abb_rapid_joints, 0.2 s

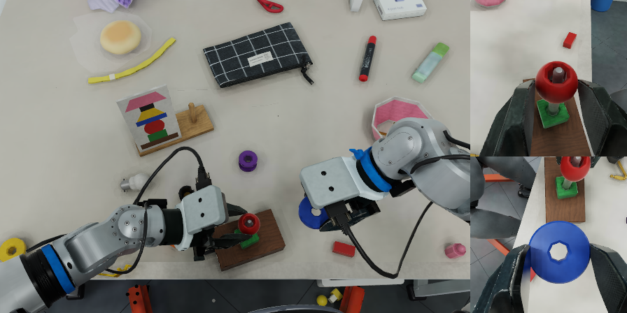R joints -91 -79 58 -22 47 43 79, 220 -108 163, -8 49 -87, 98 18 1, 50. L joints -66 76 -69 -28 -66 9 -26, 227 -2 119, 2 -89 -45, -100 -3 1, 33. Camera 76 32 671, 43 -7 -90, -15 -99 0
T_ROB_R: MoveAbsJ [-90.7,-79.3,57.5,-22.5,46.8,42.8,79.2], vmax, fine, tool0;
T_ROB_R: g_MoveTo 49.6;
T_ROB_L: MoveAbsJ [-65.6,76.0,-69.4,-28.4,-66.0,9.1,-25.9], vmax, fine, tool0;
T_ROB_L: g_MoveTo 33.1;

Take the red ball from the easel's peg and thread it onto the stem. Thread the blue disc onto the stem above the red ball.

T_ROB_R: MoveAbsJ [-90.4,-79.4,57.4,-22.4,46.9,42.1,79.0], vmax, fine, tool0;
T_ROB_R: g_MoveTo 42.5;
T_ROB_L: MoveAbsJ [-65.3,76.0,-69.7,-28.6,-65.4,8.7,-25.9], vmax, fine, tool0;
T_ROB_L: g_MoveTo 0.0;
